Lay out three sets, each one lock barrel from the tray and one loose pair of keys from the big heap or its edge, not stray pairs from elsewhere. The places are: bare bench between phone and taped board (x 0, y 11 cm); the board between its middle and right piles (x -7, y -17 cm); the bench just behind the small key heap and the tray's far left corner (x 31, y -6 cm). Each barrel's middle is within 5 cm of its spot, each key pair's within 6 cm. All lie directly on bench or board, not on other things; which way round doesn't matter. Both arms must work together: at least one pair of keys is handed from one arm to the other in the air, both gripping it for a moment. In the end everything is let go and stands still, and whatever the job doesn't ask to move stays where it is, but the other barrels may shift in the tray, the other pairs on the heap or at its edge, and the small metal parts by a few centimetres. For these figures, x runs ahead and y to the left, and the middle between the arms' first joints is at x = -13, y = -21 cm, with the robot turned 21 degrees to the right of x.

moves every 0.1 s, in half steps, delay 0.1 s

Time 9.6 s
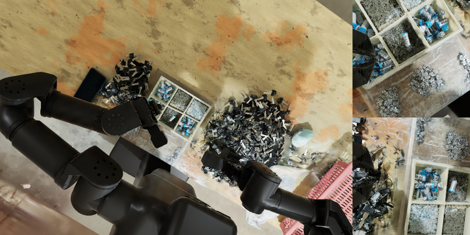C602 R537757169475596511542500591019e613673125 L478757206508598484410500456011e395666226

hold
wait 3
R488498528500502500490 L485500496498498501490
R477496555 L470500492
R475494559504502502490 L469502490498498501490
R475494554e485506555 L465502485496496501490
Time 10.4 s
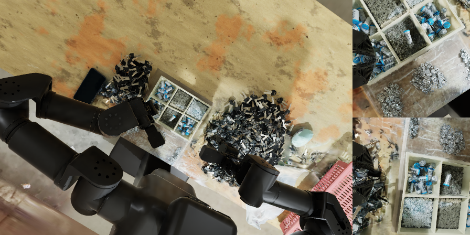C602 R535756176475596512542500591019e611676131 L475757206508598484411500455011e393662225

R475496559501504502490e481502564 L459502483
R475492576 L454502486497496502490
R484494550 L468502486
R481494550503502500490 L469502487
R477496558503504500490e480490555 L461502483497498500490
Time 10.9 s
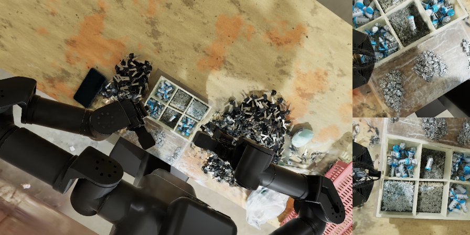C602 R529755189474596513544500590019e606678144 L467757204509598483412499453011e389651223

R469492571e477482568 L450502481497496502490
R487496548 L465502488
R482496547502502499490 L468502486497498502490
R475500554500504500490 L461502483496496501490
R468496569e474472560 L451502483494496502490
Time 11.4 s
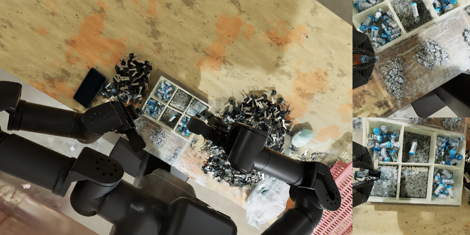C602 R522755204474595515547499588019e600676156 L458757200509598481413499450011e386640220

R481496545501502502490e489460544 L466502490
R488498550508504504490 L464502491500496503490
R480500558510506510490 L460502484498496501490
R470502562509506513490 L450502481495496503490
R482502537503504508490 L466502490
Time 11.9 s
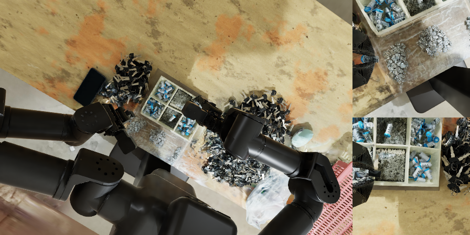C602 R516754217468593521550497587019e597673163 L450757198509597480414497449011e385631217

R481504535504504509490e495500506 L466502490497496502490
R469504553509506516490e492508503 L461502486
R470506562510506515490 L450502484497496502490
R481508535504504509490 L466502487
R477508533504504509490 L466508490497496502490
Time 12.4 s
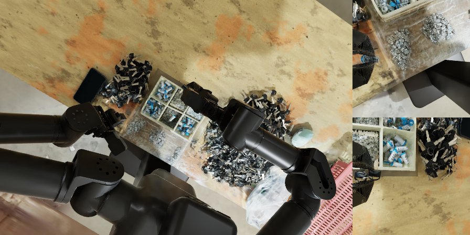C602 R509754230459587529554497584019e595675165 L441757195509597478416496447011e386623214

R470506551508506514490 L462512488496496501490
R464508557510506518490 L452514487497494502490e509482506
R477510533505504511490 L469510490e507488507
R479512532504504509490 L478516489
R467506550508506514490 L487524492
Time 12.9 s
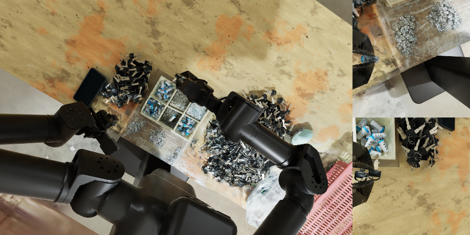C602 R502754242451579537558497582019e591679165 L434760193509597476417494444011e387620214

R464508557509506516490e467538501 L486530490
R475508534505504511490e476528497 L491520494
R474510536505506514490 L495516496
R468514552510508518490 L498520497
R468520552510508518490 L498522497
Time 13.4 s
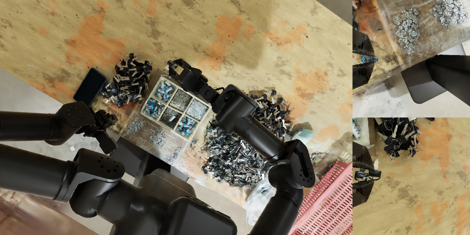C602 R495755255444569545562498579019e585685166 L432765192509597476417494444011e386625216

R477538533502504510490 L498520497
R486556522 L498520497
R491552509 L498518497
R493542497e477522492 L498516497
R498528497e486518490 L499512498
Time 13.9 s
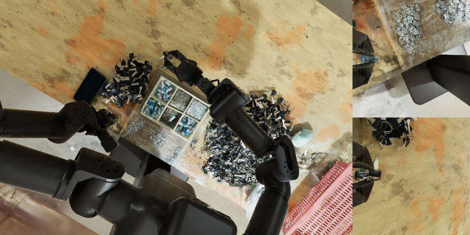C602 R491765262441564549563500577019e577690167 L432769192509597476417494444011e386630217

R498520497 L500510497
R499508498500500500517 L498506497500500500514
R499504498500500500517 L498504497500500500512
R499500498500500500515 L498500497498500501509
R500500497500500500507
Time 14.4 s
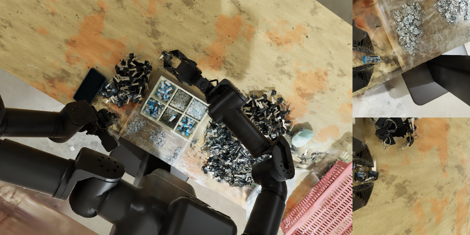C602 R491768262441564549564500577032e575692166 L432771192509597476417494444020e386631217

R502486496 L499484498
R507474495 L499468498
R512450496 L498442504
R516434499 L497424507
R513454501 L497452507
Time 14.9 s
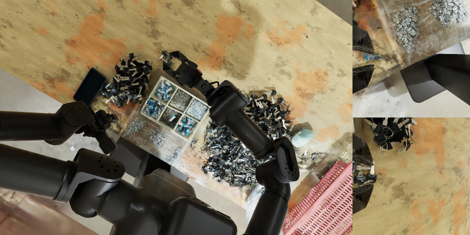C602 R491761260441565548563501577036e578691166 L431762192509596475417494444021e386624215

R508482504 L499486506
R506500501
R504502499
R504502499
hold
hold
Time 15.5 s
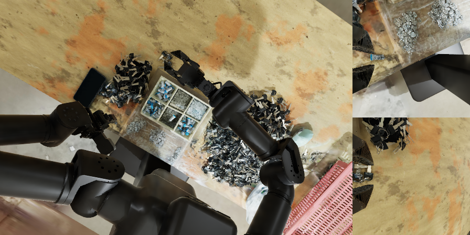C602 R492757261441564549563500577036e581689165 L431758193509597476417494444021e387617213

hold
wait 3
R512496472499494496516 L519498503499490498500
R525492446496486491516 L538496505497480500500
R529494451496488491512 L540496509499484498500
R530492452498488490500 L540496509498486497500
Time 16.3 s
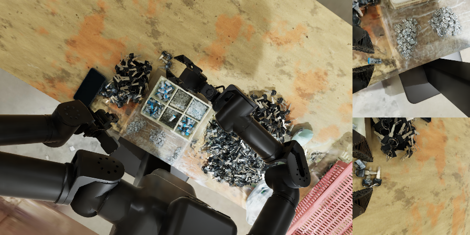C602 R496756253441568544558499581050e586686163 L436757193512596475423493436021e387619213

R531494439496484488500 L540496509496484498500
R536492436495484486500 L543496509499482498500
R526494460498490490500 L532498507500488497500
R522492458499490491500e523490484 L532498507498490497500
R528492442496486488500e528486478 L537496508497484500500
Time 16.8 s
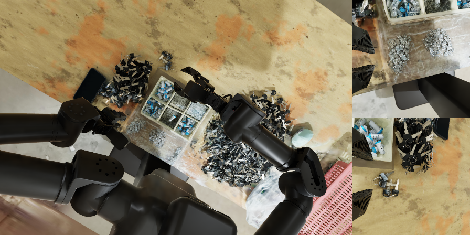C602 R502755239443575534548496588051e595681160 L444756195516595474433491426021e385623213

R531490437495484489500 L544496511499482498500
R524492461498490494500 L533496506499490496500
R527496459499490491500 L530498508500490497500
R530494442496486488500 L536498506497484500500
R534492437495484486500 L546496507498482497500
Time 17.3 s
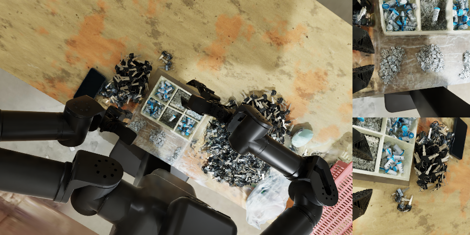C602 R509753224446581524537497593051e601676156 L452756196519595474444489418021e384628214

R526494460499488491500 L533496509500488497500
R526496460499488491500 L531496505499490498500
R531496444496486488500 L538498505499484498500
R537494438495484486500e523480477 L546498507499482498500
R526496460499490491500e515490482 L532498504499490498500
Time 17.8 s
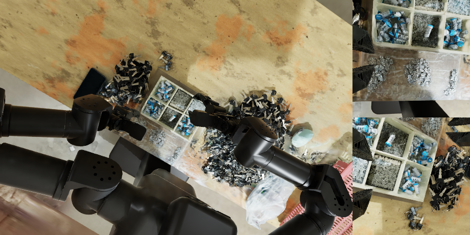C602 R515752212452586516526497597051e606670152 L460755196523594475455488411021e384635216

R523498460498494494500 L535496505502492496500
R531498444497494492500 L538498502500488497500
R538498436497492492500 L549496500499486498500
R526500457498494494500 L535498505502492499500
R527502459498496494500 L542496505505498497500
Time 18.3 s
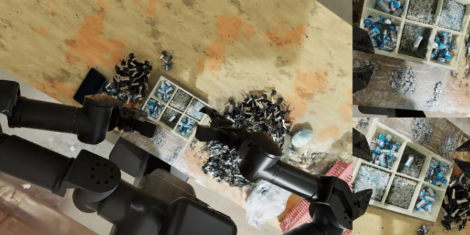C602 R522751199456589511519497598051e611665145 L469754196527593477465487407021e387645221

R533500445498496494500 L549498497504496499500
R540502435498496494500e523488442 L563496495506498498500
R528502456e515494458 L544498501505500497500
R526504453497498495500 L545498498505500497500
R531504444498496494500 L549500493507498500500
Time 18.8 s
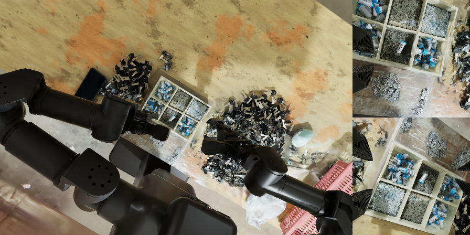C602 R530751187460591509515497599051e616662135 L479754195528594481468490406021e395658229

R538502436498496494500 L562498491508498497500
R527502454497498495500 L545500498e544558513
R528502456497496495500 L543500495503500498500e546556509
R534502447498494494500 L547502487504498499500
R537504438498496494500 L555502484504498499500
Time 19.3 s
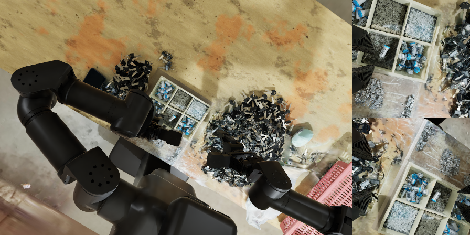C602 R538752174465593505511498599051e618657125 L491753193529595486471495405021e408673234

R525502456 L540500491
R522502462498500497500 L533502491502498499500
R523502467498498497500 L530502494
R519502467498498497500 L528502490502500499500e543504519
R516502474 L524502496e537496521
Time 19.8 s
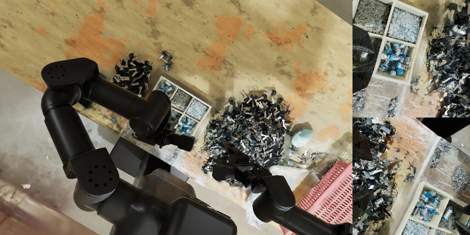C602 R545753162469595503508499600051e619653112 L501753190530595489473497404021e421682237

R510500479499498498500 L517502496503500500500
R509500481 L515500497
R508500487 L512500496
R506502488499500498500 L512502499503500500500
R505500489 L510502498e520494511
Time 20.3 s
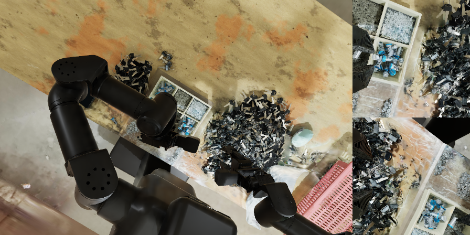C602 R547753158470595503508500600051e619651105 L504753190530595491473499404021e427682239

R505500489e496504481 L511500495e518492512
R506500488499498498500 L509500499
R503502490 L506502498
R499502496 L503502498
hold
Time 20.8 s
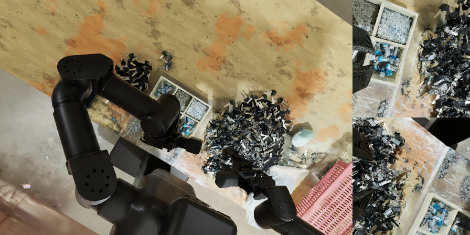C602 R548753157471596502507500600051e618651103 L506753189530595491473499404021e429682241

hold
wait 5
R501498529501502504494 L507520500502496499500
R501496560504506509494 L515540497502494499500
R507496569506504505500 L508538490
R506496564505504507500 L505528489
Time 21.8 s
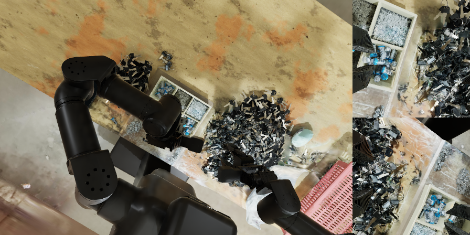C602 R548753163467594503509500600047e619651106 L508758190531595493475501403021e430684239

R502494572504504509500 L505524494
R505494580506506508500 L504522495
R502496555503504505500 L501514494
R501496553503502505500e499516523 L501510494
R497496566504504509500e498520528 L502512496
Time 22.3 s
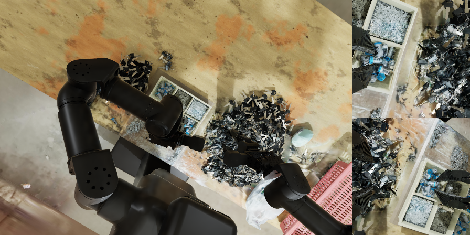C602 R549752178461592507513498599046e620652115 L509763189531595493476501403021e431687238

R497496576504506512500 L502512496
R500498552503504508500 L500508497e506496505
R493498553503504505500 L500506497e505494507
R486498564504504509500 L501506502
R483496578505504511500 L500506500
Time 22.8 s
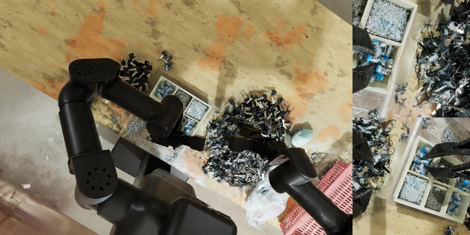C602 R548751192454588510518498598046e619655122 L510765188530595493476500403021e432687238

R491498550502504506500
R482498551502502506500e492524530 L499502498500500500478
R473498563504502509500e486530539 L499500498500500500478
R467500572504502512500 L499500498498500501486
R478500545500500507500 L500500500500500500486
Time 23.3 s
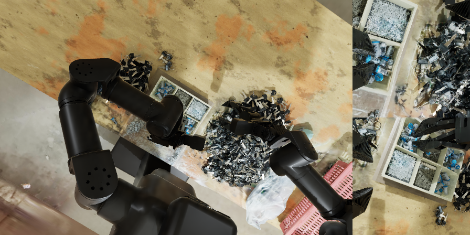C602 R544751208447584514521497598046e617660131 L510765188530595493476500403014e432687238

R475500544502500506500 L500500500500500500486
R463500555501500509500
R455500565502500510500
R468498545502500506500
R465500541502500506500
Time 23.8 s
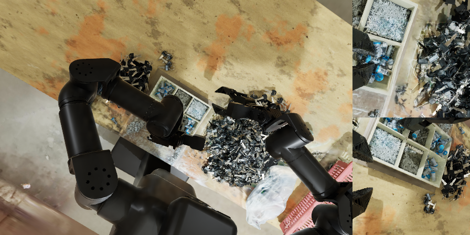C602 R536752221442580515522498598046e612665142 L510765188530595493476500403014e432687238

R458500551501500509500e470534538
R448500558502500510500e463540545
R462500539500500507500
R460502538500498507500 L500492500
R453502552501500509500 L500484500
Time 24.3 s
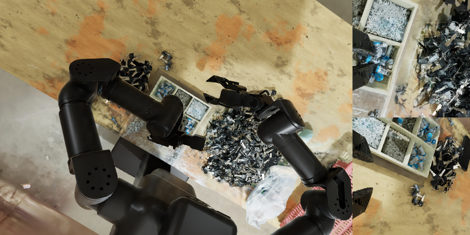C602 R528753231437576515522498598046e606671151 L510765188530595492476500403014e432687238

R444504556502500510500 L501478502
R459502536503500508500 L502484503
R459508531501500504500 L503476505
R450516540501500504500 L502464503
R439514542502498506500e446534535 L505460504
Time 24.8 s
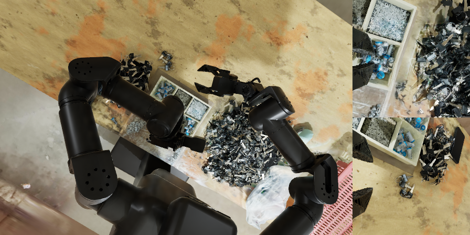C602 R518755242433572516522499597046e598676159 L509760188530595492476499403014e433686239

R456510528e459528521 L505472504
R459512519 L503488505
R463516514 L502496503
R464516511
R471514508
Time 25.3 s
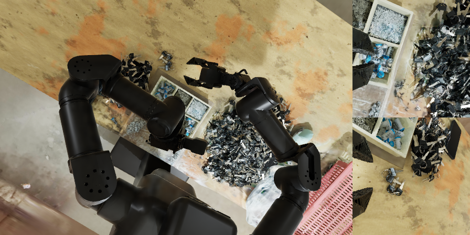C602 R507760248431571516522499598046e589682166 L510756188530595492476500403014e434684241

R477512506
R482508505
R485506506
R486506505
R486506505
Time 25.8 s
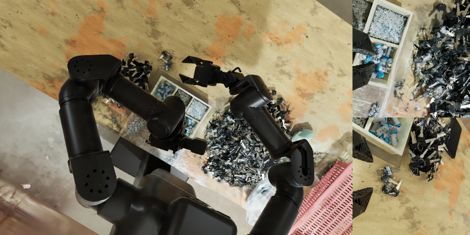C602 R504762249431571516522499598046e585683167 L510755188530595492476500403014e434684241

R485506503
R485504503
R490502502
R494500502
hold
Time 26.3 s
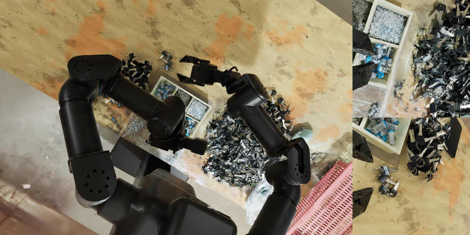C602 R502764250431571516522499598046e583684168 L510755188530595492476500403014e434684241

hold
hold
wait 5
R487516502 L483502475492502496490
R473534504 L466504451485504493490
R470536502 L458504447484502494490
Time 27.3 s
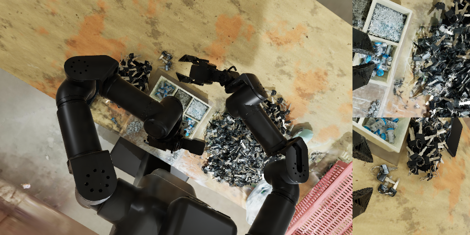C602 R500766251431571517522498598046e581685169 L508756186533594489475498403014e430683240

R474526501 L458502444485502493490
R479518505 L456502441484504491490
R481516504498498501500 L449504431480506492490
R486512500 L460504450485504496490
R488508501 L459506448485504496490
